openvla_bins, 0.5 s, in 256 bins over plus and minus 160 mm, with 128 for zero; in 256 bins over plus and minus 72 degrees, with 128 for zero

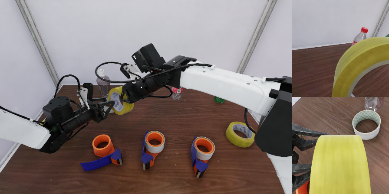R -73 0 574, -63 31 71, 66 -25 71, 42. L -156 20 617, 65 -43 63, 75 20 -64, 54. Camera 575, 0 -77 -63

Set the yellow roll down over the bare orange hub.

128 128 128 128 128 128 78 131 127 131 128 127 128 147
